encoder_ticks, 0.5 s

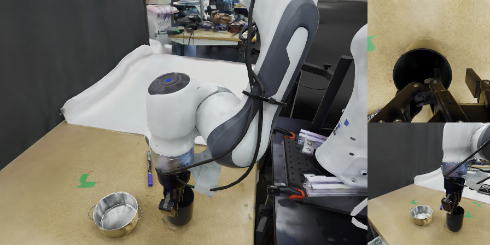R joints 24 25 8 -132 -5 157 34, 437 278 118, -2 1 -100, 0 100 1, 39. Camera 324 585 622, 23 -77 -59, -96 -29 0
2318,2334,2139,544,1995,3834,2439,39

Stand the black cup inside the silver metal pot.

2342,2386,2113,564,1972,3872,2453,40
